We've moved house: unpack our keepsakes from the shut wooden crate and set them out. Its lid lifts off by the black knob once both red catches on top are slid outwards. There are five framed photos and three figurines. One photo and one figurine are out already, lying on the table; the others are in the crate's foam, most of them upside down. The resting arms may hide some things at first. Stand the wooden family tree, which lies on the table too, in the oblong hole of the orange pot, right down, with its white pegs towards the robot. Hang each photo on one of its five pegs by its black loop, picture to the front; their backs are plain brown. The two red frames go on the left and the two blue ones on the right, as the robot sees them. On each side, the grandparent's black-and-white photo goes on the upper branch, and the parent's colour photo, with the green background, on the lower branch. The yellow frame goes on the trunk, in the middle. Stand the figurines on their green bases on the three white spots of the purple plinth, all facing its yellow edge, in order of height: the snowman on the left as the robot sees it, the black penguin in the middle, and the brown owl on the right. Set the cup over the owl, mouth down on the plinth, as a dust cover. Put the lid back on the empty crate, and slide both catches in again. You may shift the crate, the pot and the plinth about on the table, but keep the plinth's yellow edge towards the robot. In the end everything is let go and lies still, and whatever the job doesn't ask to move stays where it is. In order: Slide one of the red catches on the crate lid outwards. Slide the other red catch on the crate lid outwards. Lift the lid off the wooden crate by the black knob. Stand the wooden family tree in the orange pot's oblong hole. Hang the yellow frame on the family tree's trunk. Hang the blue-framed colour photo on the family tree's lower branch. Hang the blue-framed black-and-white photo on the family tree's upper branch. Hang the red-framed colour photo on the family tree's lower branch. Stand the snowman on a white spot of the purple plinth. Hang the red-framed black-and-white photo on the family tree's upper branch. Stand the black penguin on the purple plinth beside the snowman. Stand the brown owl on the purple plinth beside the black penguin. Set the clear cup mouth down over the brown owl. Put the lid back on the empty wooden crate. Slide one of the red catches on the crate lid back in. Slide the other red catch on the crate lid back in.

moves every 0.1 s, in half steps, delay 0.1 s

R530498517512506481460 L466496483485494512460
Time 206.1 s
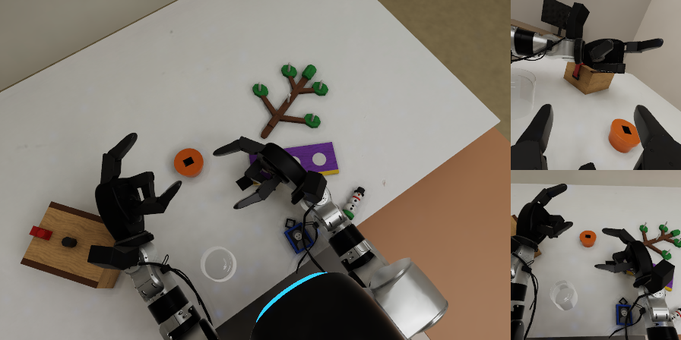C571 R483666304407505464464466587097e554668257 L453642303575466557434464566097e469663226

R560496533524510466460 L432492466469488523460
R588490551538516448460 L400490448452480534460
R601486562544520442475 L387488443447476539463
R610484565547522437488 L383494442443474542477
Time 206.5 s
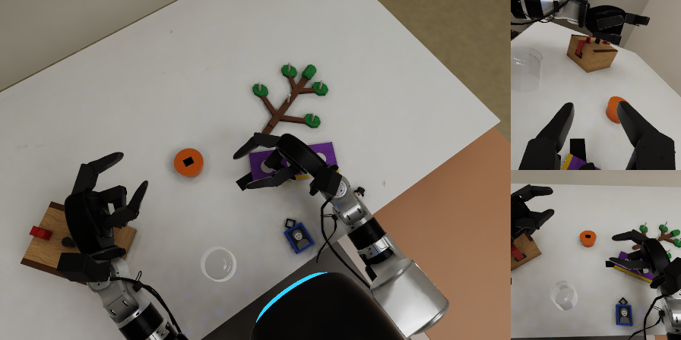C571 R496666310411537474459460582044e563665259 L438641296573498568435468569040e459658219

R611484568548524436500 L386500444443472542491
R614482570548524436500 L393504449444472543500
R618482572550526437500 L393510451444470543500
R621480574550526437500 L397518456443470542500
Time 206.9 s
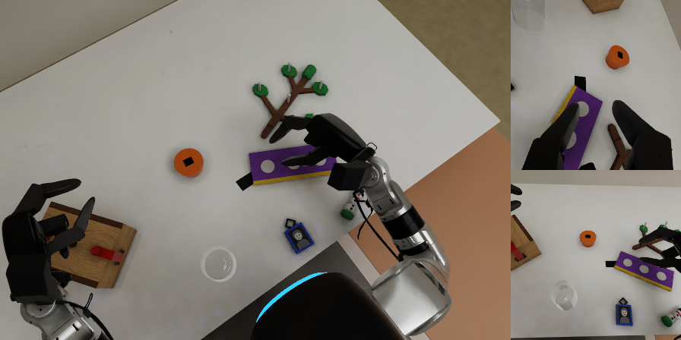C571 R515665320432573498451456575042e575657262 L421642287557543570434474570030e448647213

R623478575551526435500 L400524456440470542500
R622476577552524436500 L407530460442470543500
R624474577553524434500 L411534460442468543500
R613476572548524443500 L418540465443468545500
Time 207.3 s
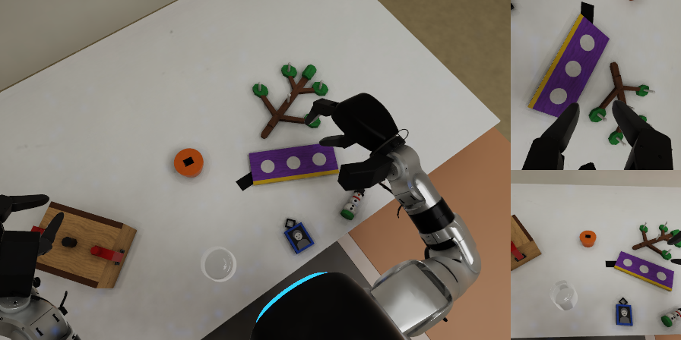C571 R533664331467590528441457568042e582650263 L407648282532578554430481569030e444637214

R604476564543522451500 L422542467441466548500
R569478544528516471500 L433538472453470541500
R542480527516512486500 L443530474462474533500
R524480518509508496500 L461532480480482520500
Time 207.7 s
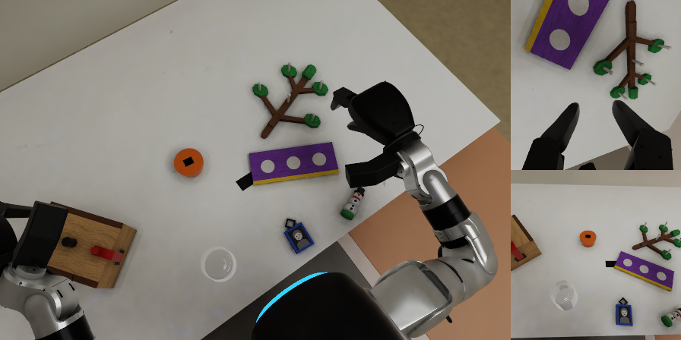C571 R544664337488589543436460565042e585646263 L398658279504596527426485565030e443635218

R521480516508508498500 L470534483492488512500
R521480516508506498500 L477516488500492507500
R519480515507506500500 L480496490502492504500
R517486511504506500500 L482486491504494505500
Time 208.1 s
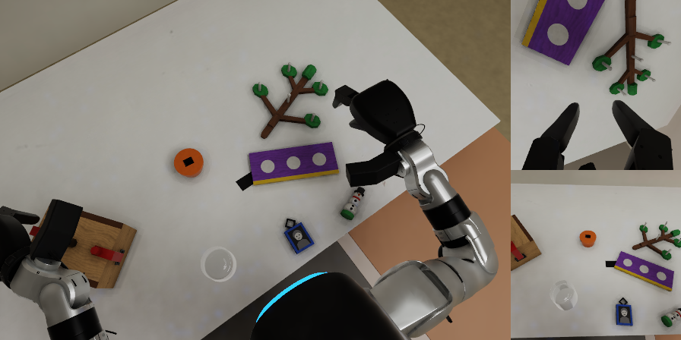C571 R545662338489588545437458565042e585646263 L397663278501597523425486564030e444636219

R510492506 L484486492503494502500
R505496503 L484484492505494503500
L484484492505494503500
L487484494503494502500
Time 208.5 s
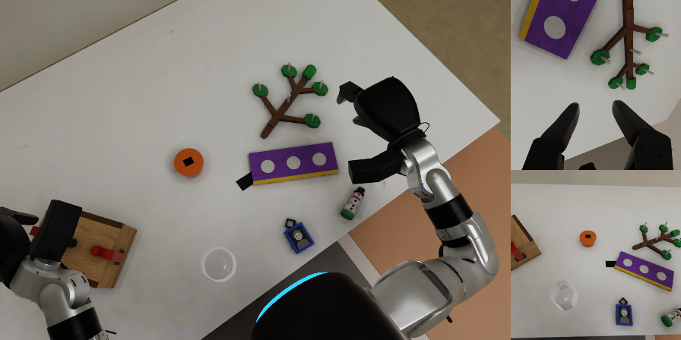C571 R546661339489588547438457566042e585646263 L396662278500597525424484563030e444636219

L490490494
L493496496
hold
hold
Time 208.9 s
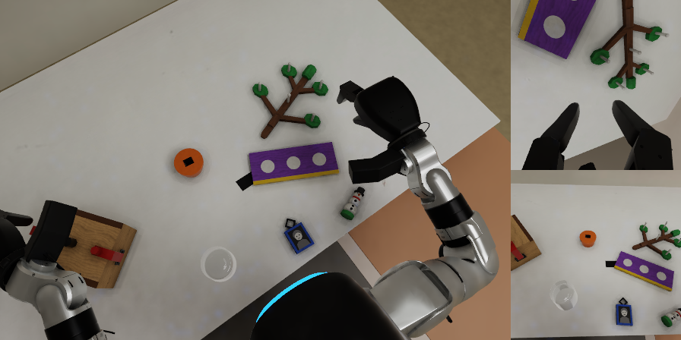C571 R546661339489588547438457566042e585646263 L395661277500597525423484562030e444636219

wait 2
L503510502
L504524505500502500500
L502528504
L503526502
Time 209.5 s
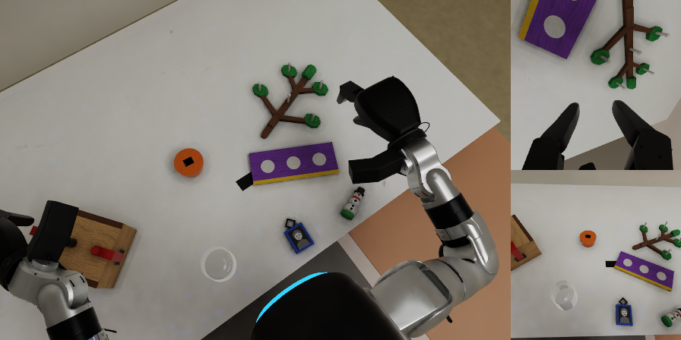C571 R546661339489588547438458566042e585646263 L395663278500597525423484562030e444637220

L503524499
L502524501
L503518502
L502512501
